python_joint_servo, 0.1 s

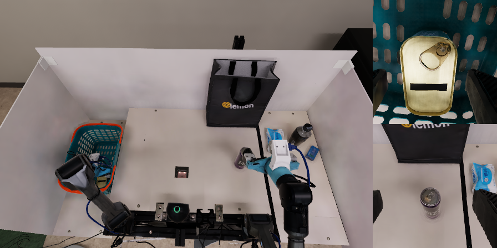R joints 0 42 -67 1 69 0, 210 -277 487, 77 4 -63, 4 -100 -1, 92. L joints 41 116 -51 -2 31 36, 219 485 61, -2 -2 -100, 12 -99 1, 81. Camera -114 -15 1198, 52 3 -85, 3 -100 -1
right.servo_j([0.000, 0.724, -1.175, 0.024, 1.213, 0.007])
right.gripper.move(0.092)
left.servo_j([0.722, 2.020, -0.898, -0.032, 0.543, 0.627])
left.gripper.move(0.081)

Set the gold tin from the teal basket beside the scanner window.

left.servo_j([0.715, 2.097, -0.881, -0.026, 0.459, 0.633])
left.gripper.move(0.082)
